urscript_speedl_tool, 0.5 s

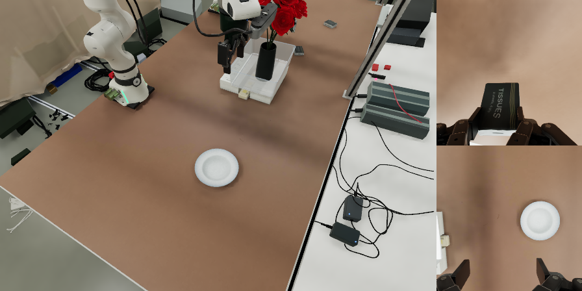R 37 446 622, 2 100 -2, -48 -1 -88, 88. L 456 772 1517, 58 80 13, -24 1 97, 49. Camera 872, -2 81 58, 100 2 0

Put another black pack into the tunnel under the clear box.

speedl(in_tool([0.000, 0.000, 0.000, 0.00, 0.00, 0.00]), a=5) # right
rq_move(1) # right
speedl(in_tool([0.073, -0.059, -0.023, 0.18, 0.50, -0.41]), a=5) # left
rq_move(112) # left
